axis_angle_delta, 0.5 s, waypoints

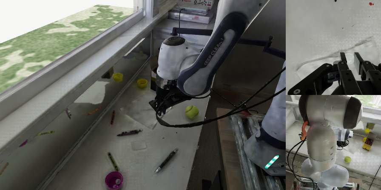R 410 -99 62, 7 -7 -100, 75 67 1, 20. Camera 378 511 645, 15 -77 -63, -98 -19 0

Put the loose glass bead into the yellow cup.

position: 7.3 -11.5 2.0; rotation: -0.40 -0.27 -0.87 38.0; gripper: 0.0
